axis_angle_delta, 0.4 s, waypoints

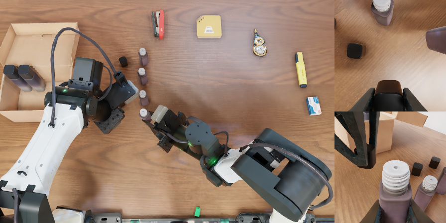R 279 81 91, 55 80 -24, 83 -55 8, 23. L 289 167 101, 22 -27 -94, -74 -67 2, 26. Camera 22 30 886, 33 0 -95, 0 -100 0

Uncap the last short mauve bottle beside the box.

right position: 0.6 1.0 -1.1; rotation: 0.23 0.09 0.97 13.1; gripper: 0.0
left position: -0.7 0.7 -5.0; rotation: 0.67 0.43 0.61 4.4; gripper: 0.0
